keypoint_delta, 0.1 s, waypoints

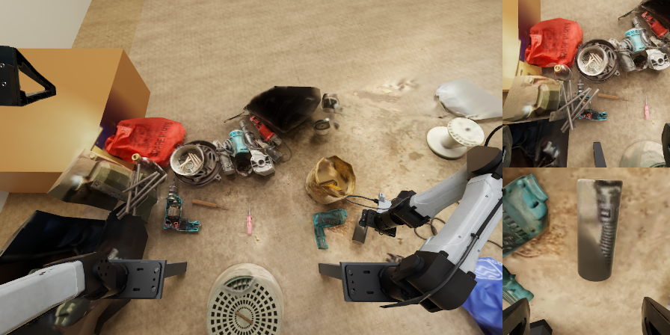R 473 902 107, 2 100 -4, 94 -3 -35, 76. L -348 249 224, 0 87 49, 100 2 -3, 98. Camera 1059, 0 93 37, 100 0 0

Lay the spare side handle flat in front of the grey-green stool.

R524538505502498508492502505 L500500500
